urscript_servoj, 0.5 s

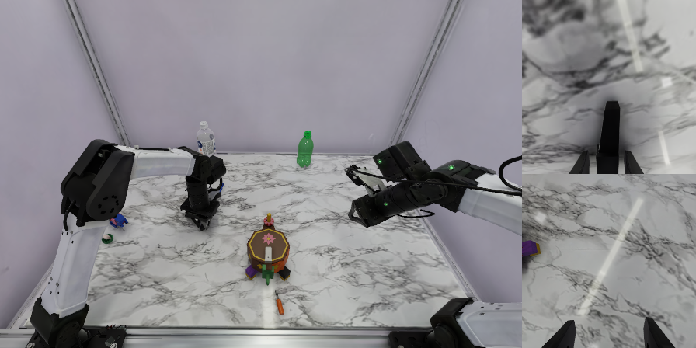R joints 30 66 56 -48 1 2, 254 -256 178, 47 24 -85, 47 -89 0, 48. L joints -32 127 95 -62 2 -13, 341 181 15, -6 2 -100, -32 -95 0, 29. Camera -174 1 659, 77 -1 -64, 0 -100 1
servoj([0.5280, 1.1559, 0.9791, -0.8453, 0.0217, 0.0346]) # right
rq_move(126) # right
servoj([-0.5636, 2.2219, 1.6619, -1.0793, 0.0310, -0.2319]) # left
rq_move(177) # left

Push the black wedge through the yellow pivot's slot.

rq_move(125) # right
servoj([-0.5653, 2.2198, 1.6683, -1.0804, 0.0265, -0.2340]) # left
rq_move(243) # left
